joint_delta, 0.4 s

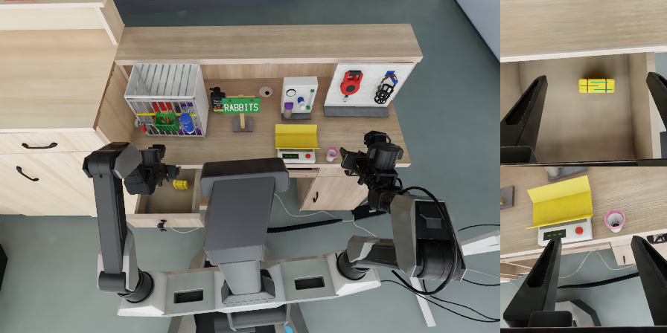R joints -9 70 -18 -27 8 12, 285 -351 269, 84 0 -54, -16 -96 -25, 55. L joints -8 134 -38 -53 2 1, 407 265 51, 64 -9 -76, -14 -99 0, 81. Camera -109 -16 997, 46 -3 -89, -10 -100 -2

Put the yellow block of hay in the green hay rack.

R500500500500500500499 L497573542425493503499
